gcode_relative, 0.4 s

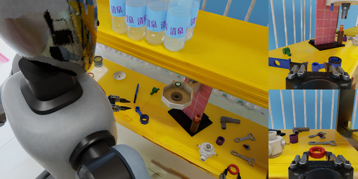R 522 -314 17, 92 34 -21, 35 -94 0, 44. L 359 243 56, 82 -52 -25, -53 -85 1, 44. Camera -61 -361 924, 42 56 -71, 80 -60 0

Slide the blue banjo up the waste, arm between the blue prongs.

T1 G91 G1 X-0.5 Y0.0 Z26.7 A0.0 B-0.2 C0.0 S32.8
T2 G91 G1 X0.0 Y0.0 Z0.0 A0.0 B0.0 C0.0 S43.4
